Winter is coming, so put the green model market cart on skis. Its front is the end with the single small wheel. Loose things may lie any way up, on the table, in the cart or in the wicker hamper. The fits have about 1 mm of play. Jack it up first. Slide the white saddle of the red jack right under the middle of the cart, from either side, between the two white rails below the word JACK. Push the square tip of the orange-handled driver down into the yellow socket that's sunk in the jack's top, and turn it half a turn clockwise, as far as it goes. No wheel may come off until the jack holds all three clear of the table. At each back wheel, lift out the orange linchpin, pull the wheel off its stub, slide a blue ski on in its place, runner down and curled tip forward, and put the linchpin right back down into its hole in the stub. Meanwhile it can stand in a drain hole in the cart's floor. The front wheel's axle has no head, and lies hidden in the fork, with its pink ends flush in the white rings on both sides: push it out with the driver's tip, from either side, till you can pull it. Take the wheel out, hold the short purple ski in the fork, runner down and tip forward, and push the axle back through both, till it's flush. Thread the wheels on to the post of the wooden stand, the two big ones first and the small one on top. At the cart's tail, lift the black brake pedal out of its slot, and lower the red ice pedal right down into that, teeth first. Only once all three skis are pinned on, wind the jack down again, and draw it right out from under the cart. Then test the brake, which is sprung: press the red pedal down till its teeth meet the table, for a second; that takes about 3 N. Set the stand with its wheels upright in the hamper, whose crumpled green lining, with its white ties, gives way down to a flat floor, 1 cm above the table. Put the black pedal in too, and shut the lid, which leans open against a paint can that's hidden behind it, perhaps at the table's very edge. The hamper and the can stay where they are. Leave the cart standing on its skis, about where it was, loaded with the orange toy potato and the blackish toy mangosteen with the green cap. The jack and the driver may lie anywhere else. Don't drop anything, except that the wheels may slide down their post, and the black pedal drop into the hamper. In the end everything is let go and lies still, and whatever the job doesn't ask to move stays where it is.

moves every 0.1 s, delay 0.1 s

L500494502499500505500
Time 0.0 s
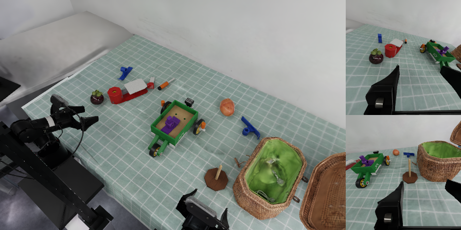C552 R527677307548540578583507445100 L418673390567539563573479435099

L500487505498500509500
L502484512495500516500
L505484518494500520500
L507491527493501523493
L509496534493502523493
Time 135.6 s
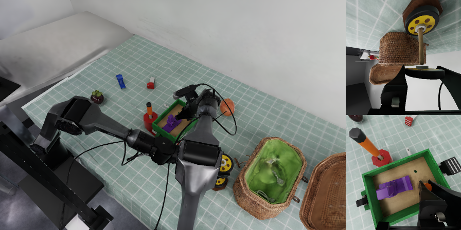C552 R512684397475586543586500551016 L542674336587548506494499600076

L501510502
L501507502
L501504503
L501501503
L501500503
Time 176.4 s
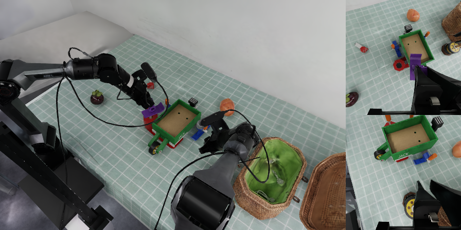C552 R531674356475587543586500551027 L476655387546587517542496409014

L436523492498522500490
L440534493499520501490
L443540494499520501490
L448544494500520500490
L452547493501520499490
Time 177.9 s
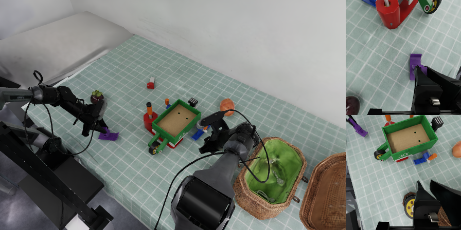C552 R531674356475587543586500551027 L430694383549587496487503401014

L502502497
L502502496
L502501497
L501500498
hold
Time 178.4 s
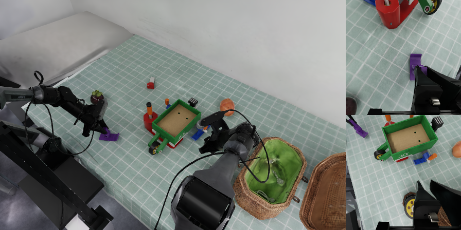C552 R531674356475587543586500551027 L430694383549587495488501401014

hold
R496494499498508506500 L500500499499501500514
R492488498496517512500 L500500499500501500512
R485487498492531521500 L500500499500501500508
R480488497489541528500
R475495497486547532500
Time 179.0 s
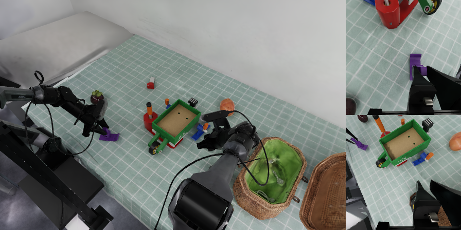C552 R530671356474585545595513529027 L430694383549587495488501401025

R471501496485548534500
R465508495484548535494 L494488500
R463512495483548536494 L487477500499499500500
R460517497482548535495 L485470502506509503500
R458521498481548535500 L486470502512519507500
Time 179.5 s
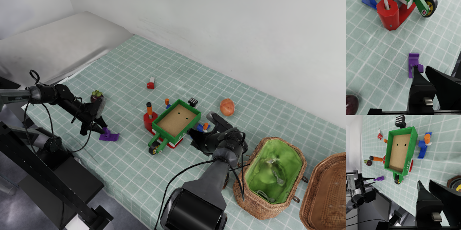C552 R517673354466582547573554458022 L428690383550586494486501401025

R458524499480548534500 L497475506523532511500
R460525500480548534500 L507479510531540512500
R465525501479549533500 L522479513536542511505
R469524502479549532500 L533477516538541508505
R474525502478548531500 L546475518540540505506
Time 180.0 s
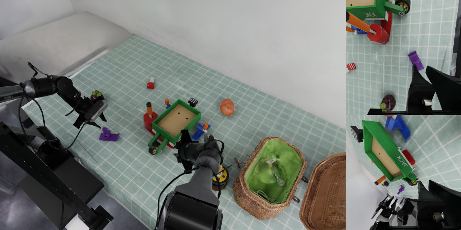C552 R500682353461578549499553415020 L430681383536593502438525425028

R476527502478547531500 L554475517541540504500
R481527502481537524500 L556479518543540505505
R485525503485529518500 L556483519545540506500
R491517502491516510500 L552485520546541508500
R495511499495507505500 L549485519547541510500
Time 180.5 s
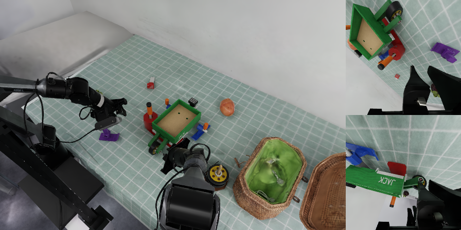C552 R493691355463577552439522424020 L449675389534588532408538494035

R497507498497502502500 L546485516546541510500
R497506497 L545484512544541510500
R497506497 L540488507535534508500
R497506497 L534494503527528506500
R497505497 L522497501515518503500
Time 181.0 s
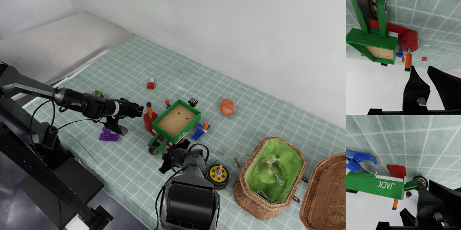C552 R492692355463577552435519426020 L465671395546568557418507557035

R498504498 L513498499507510501500
R499502499 L507498498503505500500
L505498499502503500500
L504498499501503500500
L504498499501503499500
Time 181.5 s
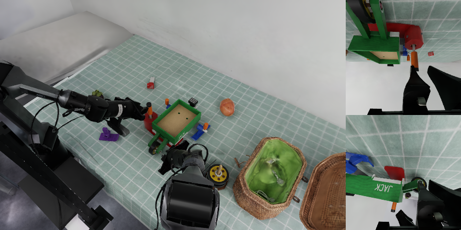C552 R492693354463578551435517426020 L469671395550565557425501566035

L504498498
L503498499
hold
hold
hold
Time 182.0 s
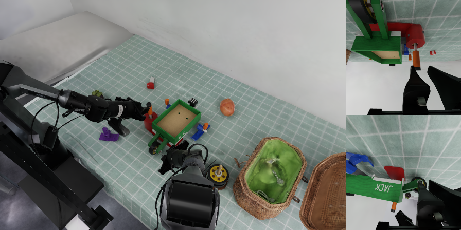C552 R492693354463578551435517426020 L470671395552564556427500568035

hold
L505507507500501500500
L510514513
L513519516501503501500
L514519515501503501500
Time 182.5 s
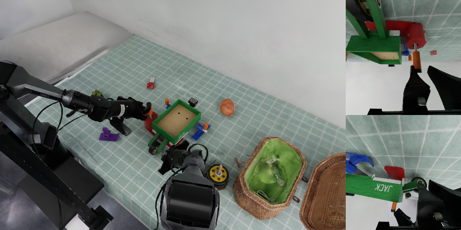C552 R492693354463578551435517426020 L472673397553564556427500568035

L510512510
L505505505
L503500502
L502499502
L502499502
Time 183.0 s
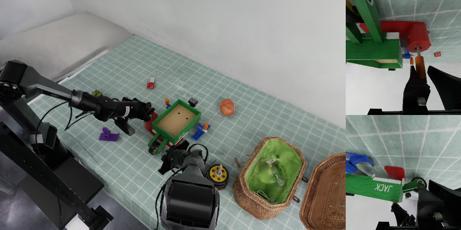C552 R492693354463578551435517426020 L475678400553564555429499570035

L502499502
L501498501
hold
hold
hold
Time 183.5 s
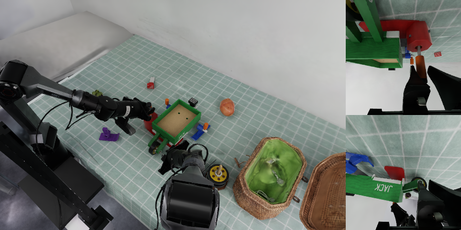C552 R492693354463578551435517426020 L475677400554564555429499570035

L500500500500500500476
L500500500500500500476
L500500500500500500487
L500500500500500500492
L500500500500500500492
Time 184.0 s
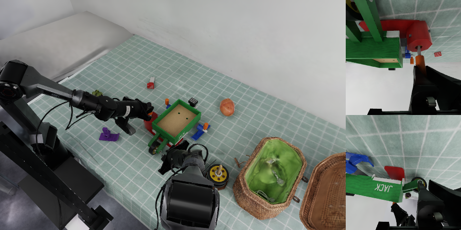C552 R492693354463578551435517426020 L475677400554564555429499570020

L500500500500500500492
L499492500
L499483499
L499475499
L498471500499498500490
L493477503492489498490
L488485505484481497490
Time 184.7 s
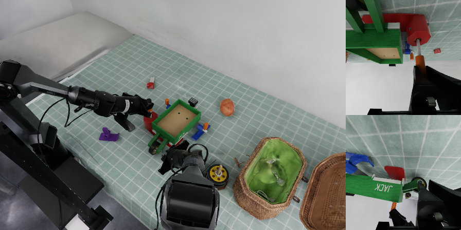C552 R492693354463578551435517426020 L475671400553565555428500570020

L483497501472472497490
L480505495464467497490
L479512487458466498490
L479518480454466499490
L477526479452467501490
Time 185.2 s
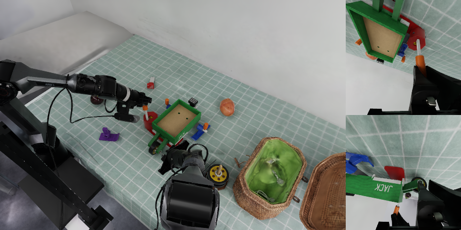C552 R492693354463578551435517426020 L469670400536583542408525530020

L476530479451469503490
L473537481450469505490
L472541482450469506490
L475542481450469506490
L478541478450468506490
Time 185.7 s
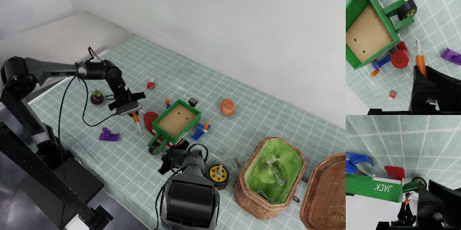C552 R492693354463578551435517426020 L458684395522597493408519467020

L486535475451468504490
L495527474453468502490
L505517476463474500490
L511510478471479499490
L510503484482488499490
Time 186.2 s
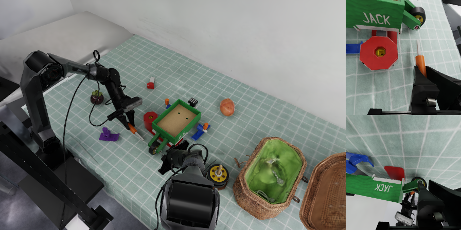C552 R492693354463578551435517426020 L455697388531581450432482429020

L505499488490494499490
L501497491494498500490
L499497492495499500490
L499498493496500500490
L499498493496500500490
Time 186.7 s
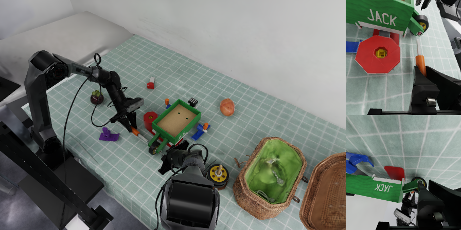C552 R492693354463578551435517426020 L457698386535576445437477426020

L499498494497500500490
L499499496
L500500498
L500500499
hold
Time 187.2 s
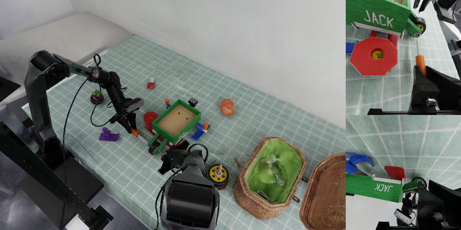C552 R492693354463578551435517426020 L457698385536574443437474427020

hold
R495506505 L501499499499500500490
R490512509500499500500 L502499498499501501490
R487515513 L502499498
R487514516501499500500 L502499500
R493507513 L502499501
R497501509 L502499501
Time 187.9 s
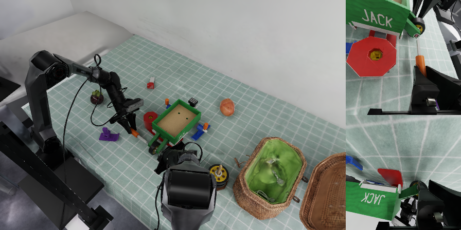C552 R487699357462578549435515425020 L457697384535574442437473427020

R500498506 L504500498
R500497505 L506500496
R500497505 L504500497
R501497504 L503500499
R500498503 L502500501
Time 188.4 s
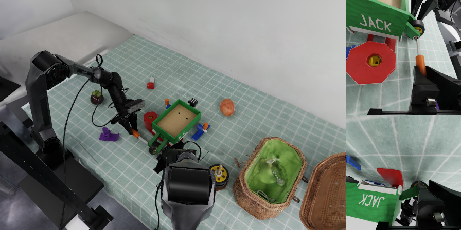C552 R487699358462578550435516426020 L458697383534574442436473428020

R500499502 L502501502
L502501502
L502500502
L502500502
L501501502
L501501502
hold
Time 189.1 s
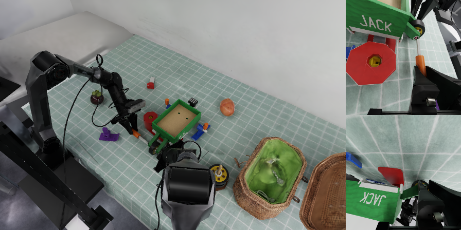C552 R487699359462578550436517425020 L458697383534574442436473428020

hold
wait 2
L501500500499499501490
L502500500
L502500500
hold
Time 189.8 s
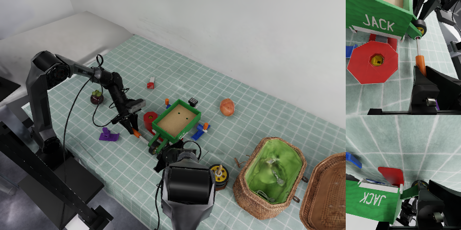C552 R487699359462578550436517425020 L459697384535574442437473427020

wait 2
L501500498
L502500498499500501490
L502500497
L502499497
L502499497499501500490
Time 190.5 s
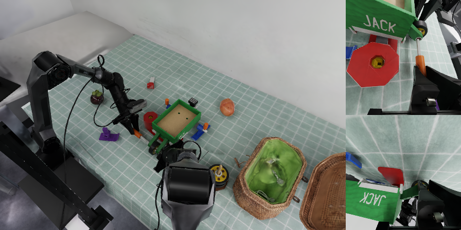C552 R487699359462578550436517425020 L459698383534574442438471427020

L502499496
L504499495
L505499493
L507499492
L509499491
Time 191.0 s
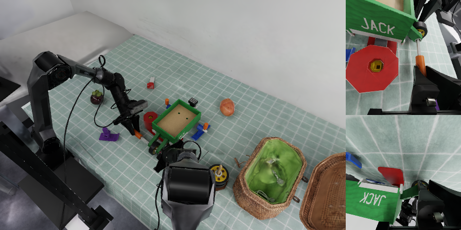C552 R487699359462578550436517425020 L460698382533574441437471428020

L507499494
L504499497
L502500499
hold
hold
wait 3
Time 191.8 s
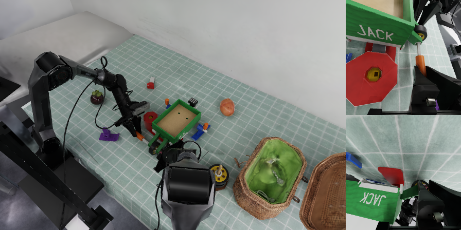C552 R487699359462578550436517425020 L462697380533574441437471428020

hold
hold
hold
R500500500500500500485
R500500500500500500485
hold
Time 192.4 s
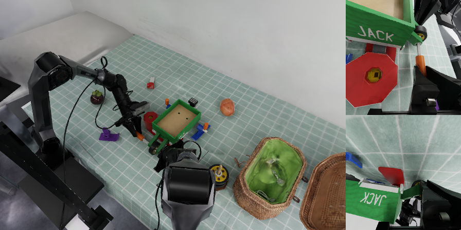C552 R487699359462578550435517425010 L462697380534573441437471428020

hold
hold
hold
hold
hold
R505500496 L491500507
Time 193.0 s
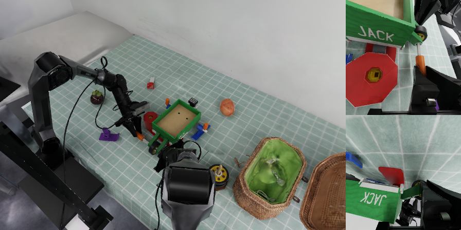C552 R487699359462578550436517425009 L462697380534573441437471428020

R509500493 L481500515
R511500490 L476496519509507501490
R514500488 L474492519517515501490
R512499491 L483483520531525500490
R508500494 L492475520540531499490
R506499496 L505466520547533497490
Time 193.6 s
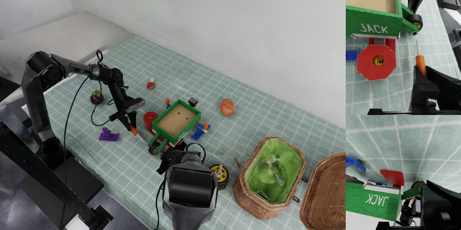C552 R489699357461577550435516425009 L456694387525584452425485435020

R505499497 L514460521549531496490
R505499497 L521456520549530495490
R505499497 L524454519549529494490
R504499497 L523459520550529495490
R503500499 L523463523550529495490
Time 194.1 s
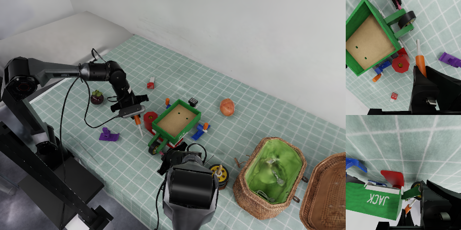C552 R490699356461578550436516425009 L463679391519598504404519480020

L521469526550531497490
L519474527550532499490
L519480521547534501490
L520482515544535501490
L518489507533529500490
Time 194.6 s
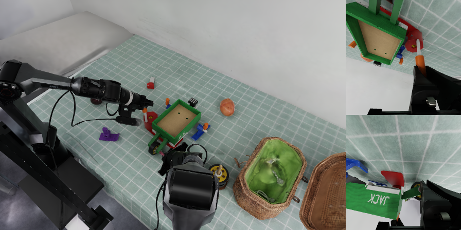C552 R491699356462578550436516425009 L471670399533579552408514538020

L515495501524523500490
L510496500513514499490
L506495500507508499490
L503495501504504499490
L502496501503503499490
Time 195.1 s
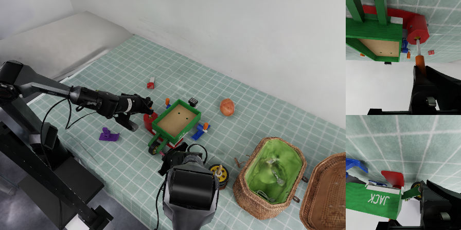C552 R491699356462578550436516425009 L475670400546566560420501560020

L501496501502502499490
L501496501502502499490
L501496501
L501497501
L500498501
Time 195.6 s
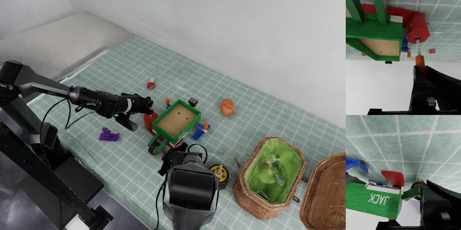C552 R491699356462578550436516425009 L475669400547565560421501562020

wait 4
L499501500
L497502499501501500490
L498505499
L499508499
L501506499
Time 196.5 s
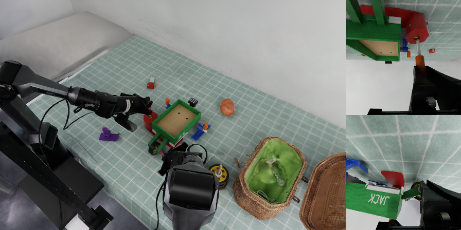C552 R491699356462578550436516425009 L474670400548564560422500562020

L501504499
L501503499
L500504499
L500504499
L500503499
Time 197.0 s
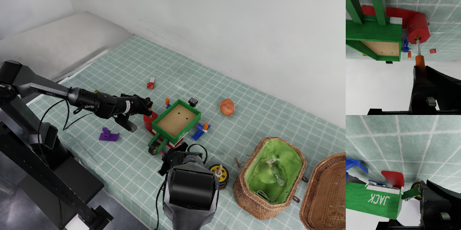C552 R491699356462578550436516425009 L475670400549563560422501563020

L501503499
L501502499
hold
hold
hold
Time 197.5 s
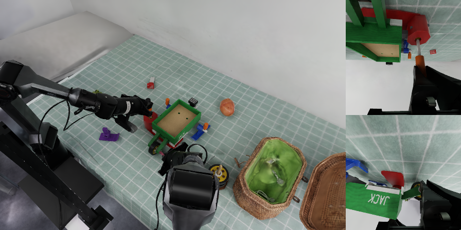C552 R491699356462578550436516425009 L475671400549564560422501563020

hold
L500501501
L500502501
L500503501
L499504500
L499505500
L499506500
L499506500
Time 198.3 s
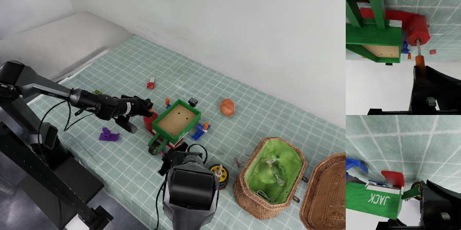C552 R491699356462578550436516425009 L475672400549563560422500563020

L499506500
L500508500499500500490
L500511500
L499509500
L499505500
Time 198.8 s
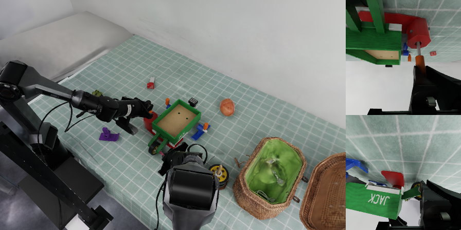C552 R491699356462578550436516425009 L475674400549564560422500563020

L499503500
L499502500
L499502500
L499502500
L499502500
L499502501
L499502500
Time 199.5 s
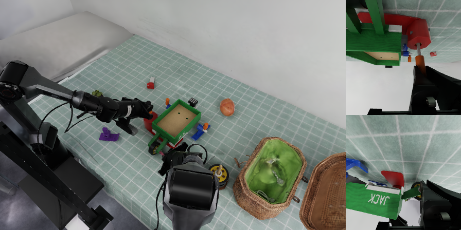C552 R491699356462578550436516425009 L475675400549564560422501563020

hold
hold
hold
L500504501
L501508501
L501507500
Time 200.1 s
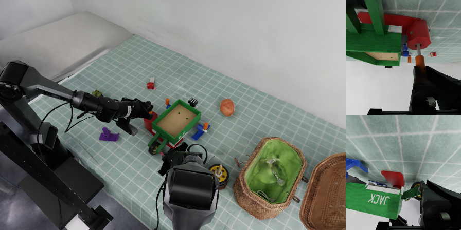C552 R491699356462578550436516425009 L475676400549564560422501563020

L501504500
hold
hold
L501500500501500500517
L501500500501500500517
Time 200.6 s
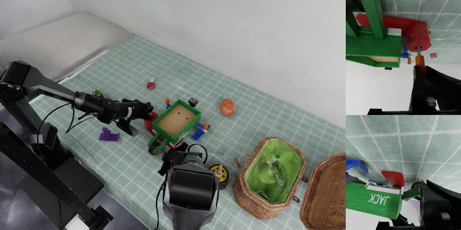C552 R491699356462578550436516425009 L475677400548564560422501563022

L501500500501500500511
hold
hold
hold
L493491493
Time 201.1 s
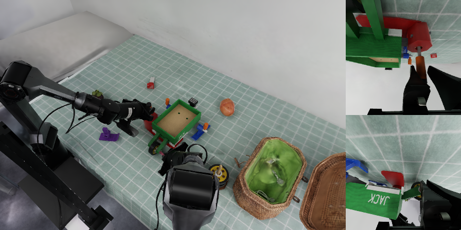C552 R491699356462578550436516425009 L475678400549564560422501563035

L487483486
L483479482495491496500
L482479482489482492500
L487487484480468484500
L492491484474458478500
